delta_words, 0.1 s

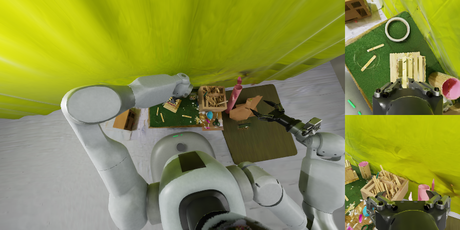R 498 623 170, -41 57 71, 86 -2 51, 97. L 12 770 238, -8 100 4, 47 0 88, 14. Camera 899, 0 98 17, 100 0 0

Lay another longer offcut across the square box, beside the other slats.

L left 7 up 12 near 6 tipaway 0 open 23
